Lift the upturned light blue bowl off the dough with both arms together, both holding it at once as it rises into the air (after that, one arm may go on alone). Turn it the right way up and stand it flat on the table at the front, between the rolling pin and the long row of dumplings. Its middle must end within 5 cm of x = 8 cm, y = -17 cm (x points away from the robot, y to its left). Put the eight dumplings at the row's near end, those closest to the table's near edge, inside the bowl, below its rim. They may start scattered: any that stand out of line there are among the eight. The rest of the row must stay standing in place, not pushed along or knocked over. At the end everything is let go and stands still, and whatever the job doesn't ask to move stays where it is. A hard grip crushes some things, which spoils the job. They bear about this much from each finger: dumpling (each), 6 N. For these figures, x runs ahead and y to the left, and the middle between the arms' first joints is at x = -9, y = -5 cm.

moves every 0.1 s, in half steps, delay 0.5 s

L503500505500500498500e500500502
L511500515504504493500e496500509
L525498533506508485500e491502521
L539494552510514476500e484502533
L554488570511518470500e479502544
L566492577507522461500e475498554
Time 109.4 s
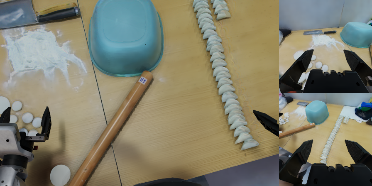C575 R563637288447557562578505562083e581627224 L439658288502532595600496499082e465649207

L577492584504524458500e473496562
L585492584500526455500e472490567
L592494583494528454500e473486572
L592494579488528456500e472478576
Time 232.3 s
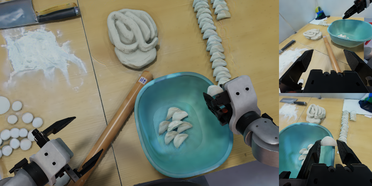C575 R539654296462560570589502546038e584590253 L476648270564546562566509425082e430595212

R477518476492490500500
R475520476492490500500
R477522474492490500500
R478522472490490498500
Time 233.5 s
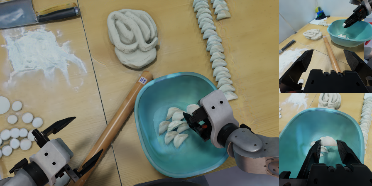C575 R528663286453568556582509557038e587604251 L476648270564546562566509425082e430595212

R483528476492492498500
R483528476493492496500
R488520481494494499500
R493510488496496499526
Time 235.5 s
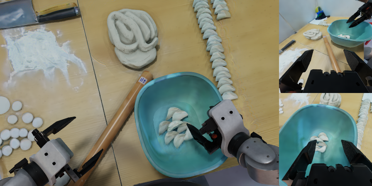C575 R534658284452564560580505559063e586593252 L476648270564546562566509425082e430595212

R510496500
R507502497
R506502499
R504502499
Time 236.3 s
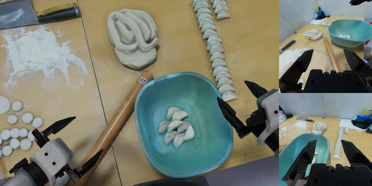C575 R545639293451536579585503552063e579582257 L476648270564546562566509425082e430595212

hold
hold
hold
hold
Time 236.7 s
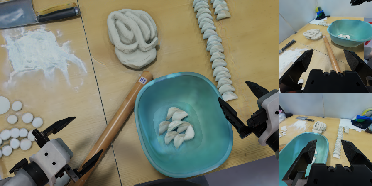C575 R546639292451537579585502552063e579582257 L476648270564546562566509425082e430595212

hold
hold
hold
hold
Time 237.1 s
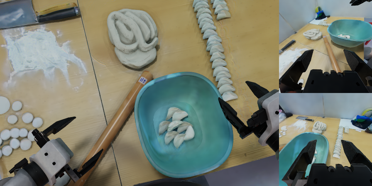C575 R546639292451537579585502552063e579582257 L476648270564546562566509425082e430595212

hold
hold
hold
hold
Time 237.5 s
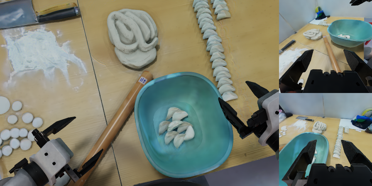C575 R546639292451537579585502552063e579582257 L476648270564546562566509425082e430595212

done
